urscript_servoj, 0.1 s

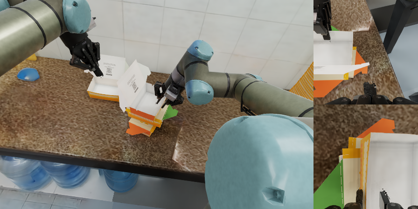R joints 86 -85 114 -127 -73 24, 522 -126 161, 15 30 -94, 41 85 34, 24. L joints 68 -84 85 -90 -118 -85, 495 112 340, -20 -42 -88, -90 43 0, 1. Camera -25 -14 772, 66 -11 -75, -7 -99 9
servoj([1.5072, -1.4904, 1.9951, -2.2164, -1.2696, 0.4169]) # right
rq_move(186) # right
servoj([1.1821, -1.4614, 1.4818, -1.5726, -2.0590, -1.4921]) # left
rq_move(253) # left

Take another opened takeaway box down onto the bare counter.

servoj([1.5140, -1.4751, 2.0059, -2.2429, -1.2708, 0.4225]) # right
rq_move(189) # right
rq_move(254) # left
